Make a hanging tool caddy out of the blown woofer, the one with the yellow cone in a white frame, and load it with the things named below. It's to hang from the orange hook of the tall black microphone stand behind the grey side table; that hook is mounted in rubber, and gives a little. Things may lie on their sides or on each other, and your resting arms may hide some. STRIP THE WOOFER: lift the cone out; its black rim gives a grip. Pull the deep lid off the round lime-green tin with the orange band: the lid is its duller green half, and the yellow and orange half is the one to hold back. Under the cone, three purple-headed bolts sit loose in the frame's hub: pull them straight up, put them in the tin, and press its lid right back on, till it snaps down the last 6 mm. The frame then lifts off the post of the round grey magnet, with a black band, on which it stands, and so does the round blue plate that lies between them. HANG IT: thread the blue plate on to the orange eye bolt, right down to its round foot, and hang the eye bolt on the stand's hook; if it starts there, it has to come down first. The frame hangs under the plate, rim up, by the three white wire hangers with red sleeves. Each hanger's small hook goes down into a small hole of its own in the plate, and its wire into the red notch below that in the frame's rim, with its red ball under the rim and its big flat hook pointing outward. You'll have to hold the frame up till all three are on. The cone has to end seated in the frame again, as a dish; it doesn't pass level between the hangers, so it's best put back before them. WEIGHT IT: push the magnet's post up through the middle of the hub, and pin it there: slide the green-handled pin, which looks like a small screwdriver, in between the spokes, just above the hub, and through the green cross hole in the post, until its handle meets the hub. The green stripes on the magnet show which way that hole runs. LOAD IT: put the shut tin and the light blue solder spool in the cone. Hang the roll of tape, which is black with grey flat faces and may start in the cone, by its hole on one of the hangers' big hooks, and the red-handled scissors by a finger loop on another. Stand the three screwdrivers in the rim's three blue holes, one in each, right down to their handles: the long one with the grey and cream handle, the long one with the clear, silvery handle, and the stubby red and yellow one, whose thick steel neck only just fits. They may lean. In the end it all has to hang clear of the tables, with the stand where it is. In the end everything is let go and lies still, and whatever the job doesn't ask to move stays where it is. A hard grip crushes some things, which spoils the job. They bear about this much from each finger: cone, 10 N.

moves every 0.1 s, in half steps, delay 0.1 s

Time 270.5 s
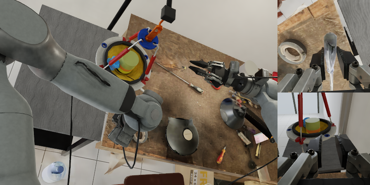C557 R623652344405521523524501597023e689605244 L584715301519597512413511548018e486617311

L472454489484466496490
L474454492484468496490
L475454494484468493490e454470486
L474454495482468494490e453466484
L472454501484468496490
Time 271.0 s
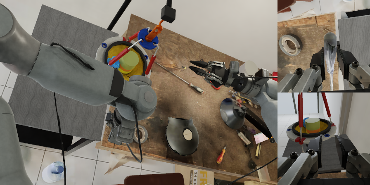C557 R623652344405521523524501597023e689605244 L576705296521598502403520516018e473614307

L473454502484468496490
L475454501482468494490
L476456503481468495490
L475458506481468495490e457474475
L477458509482468494490e456470473
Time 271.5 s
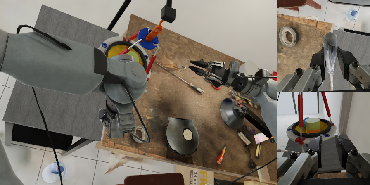C557 R623652344405521523524501597023e689605244 L568695294525596490404523483018e461612302

L473460514484468496490
L476462510482470497490
L478460514481468495490
L479462515481468495490
L479464515481468495490e462486469
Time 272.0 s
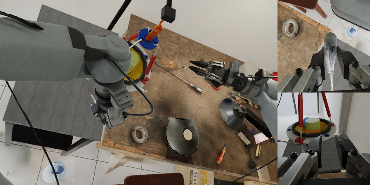C557 R623652344405521523524501597023e689605244 L562686295532593481414520452018e450609294

L481464514481468495490e465486470
L477464521481468495490
L477462521480470494490
L478458525480468494490
L476458526480468494490
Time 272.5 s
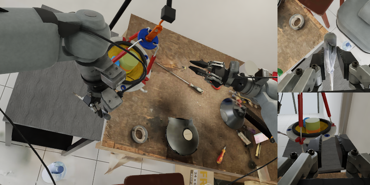C557 R623652344405521523524501597023e689605244 L556678298542587473432511427018e440608286

L474454530481468493490
L474450534483468492490e467488457
L474440542486466488490e467484454
L471434553490466487490
L472424566495468484490
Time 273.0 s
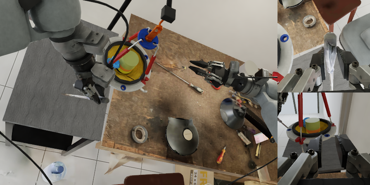C557 R623652344405521523524501597023e689605244 L550666305557578474457501410018e432607275

L476414573502470480490
L485410584511474479490
L494410586518478480490
L504410587521480478490
L505410588520480476490
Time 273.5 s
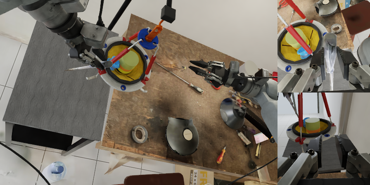C557 R623652344405521523524501597023e689605244 L546646324573568493480511403018e427606267

L512416584514478473490
L515420582508478471490
L517440567497482472490
L518450557488484470490
L519464547482488471490
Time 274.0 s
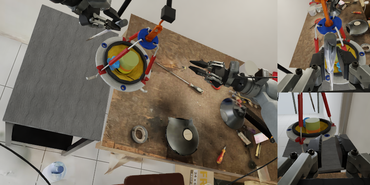C557 R623652344405521523524501597023e689605244 L550628343587548511502518402018e427607267

L519472540483490475490
L516480530489492481490
L514486522490494483490
L514490519489496486490
L513494518491498489490
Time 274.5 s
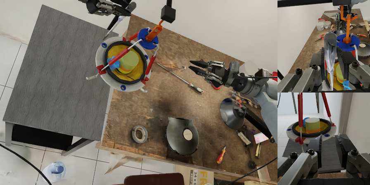C557 R623652344405521523524501597023e689605244 L554623351594532513512504401018e429610270

L507500512496498493490
L503506505
L503508501
L503508501
L501510502
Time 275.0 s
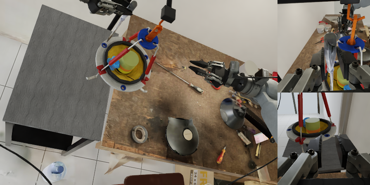C557 R623652344405521523524501597023e689605244 L555625353595529513513500401018e429611272

L501504502
hold
L501496502
L501494502
L500496500
L500496500
L500496500
L500496500
L501496502
L501496502
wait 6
L499506498
L499512498
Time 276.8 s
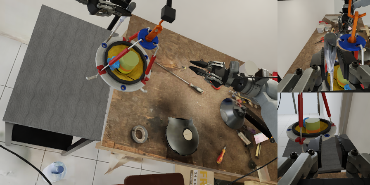C557 R623652344405521523524501597023e689605244 L555626353595529513514500401018e429612272

L499520498
L499526498
L499526498
L499522498
L497518499
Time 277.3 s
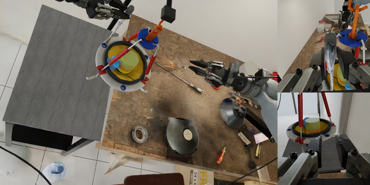C557 R623652344405521523524501597023e689605244 L555629353595528513513500401018e429612272

L497518499
L497520499
L497518499
L497512499
L497508499
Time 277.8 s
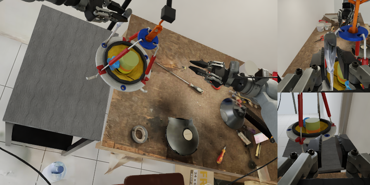C557 R623652344405521523524501597023e689605244 L555632353595528513513500401018e429613272

L497506499
L497506499
L500504500
L500504500
hold
L499504498
L499504498
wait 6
L500524500
L500546500
L500560500
L501560502
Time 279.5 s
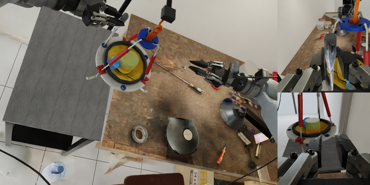C557 R623652344405521523524501597023e689605244 L555639353595529513514500401018e429615271

L501558502
L500560500
L501556502
L501554502
L503540501
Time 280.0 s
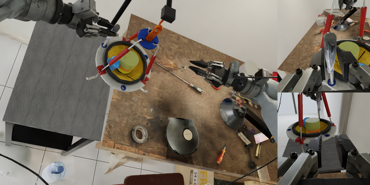C557 R623652344405521523524501597023e689605244 L555653354595529513514500401018e430618272

L500530500
L503522501
L501522502
L503520501
L501520502
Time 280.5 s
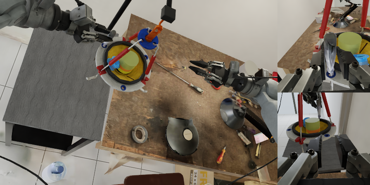C557 R623652344405521523524501597023e689605244 L555660354595529513514500401018e431620273

L500512500500500500519
L500504500500500500519
L501500502500500500516
L501500502500500500505
hold
